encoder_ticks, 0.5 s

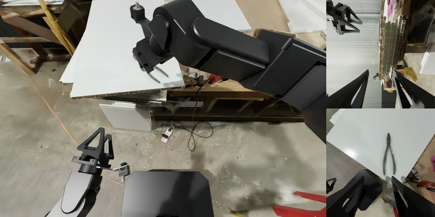R joints -64 13 72 -107 -52 -41 84, 542 62 247, 36 34 -87, 68 -73 0, 66. L joints -39 -30 -17 120 -79 16 -21, 351 207 133, 99 -15 0, 0 0 -100, 56. Torso joints 40. Base. Camera 219 25 524, 50 0 -87, 0 -100 0
1324,2192,2868,830,1459,1578,3003,66,1606,1703,1853,3414,1153,2234,1807,56,40,0,0,2048

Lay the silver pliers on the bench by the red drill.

1324,2192,2868,830,1459,1578,3003,66,1606,1703,1853,3414,1153,2234,1807,56,40,26,1,2048
